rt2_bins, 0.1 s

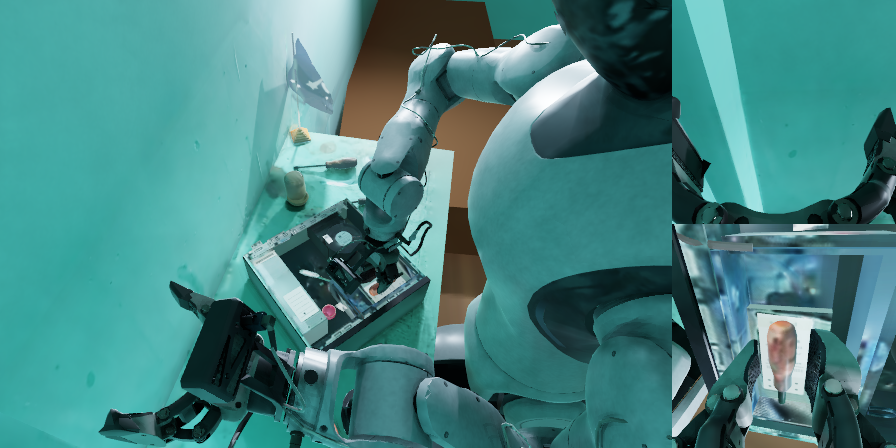R 231 -97 83, 2 25 -97, 66 -73 -18, 34. L 466 227 479, 98 -5 17, -6 -100 0, 121. Camera 266 355 857, 7 -61 -79, -99 -11 0

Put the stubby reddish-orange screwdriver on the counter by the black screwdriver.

0 128 128 126 128 128 128 186 128 128 128 128 128 128 0
